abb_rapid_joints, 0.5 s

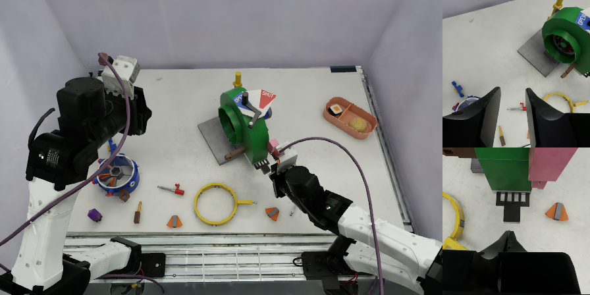R joints 46 51 25 -2 17 10, 235 -118 124, 79 40 -46, 45 -89 0, 0. L joints -20 67 103 -61 -1 0, 268 211 413, 86 -30 -43, -33 -95 0, 31. Camera -165 18 971, 51 2 -86, -1 -100 -2
T_ROB_R: MoveAbsJ [46.1,51.5,25.4,-2.2,17.0,9.7], vmax, fine, tool0;
T_ROB_R: g_MoveTo 0.0;
T_ROB_L: MoveAbsJ [-20.5,66.7,102.8,-61.3,-0.7,-0.2], vmax, fine, tool0;
T_ROB_L: g_MoveTo 31.3;

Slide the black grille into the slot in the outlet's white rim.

T_ROB_R: MoveAbsJ [44.6,58.7,23.0,11.0,16.7,8.4], vmax, fine, tool0;
T_ROB_L: MoveAbsJ [-20.2,66.8,104.0,-62.5,-0.5,-0.3], vmax, fine, tool0;
T_ROB_L: g_MoveTo 31.6;
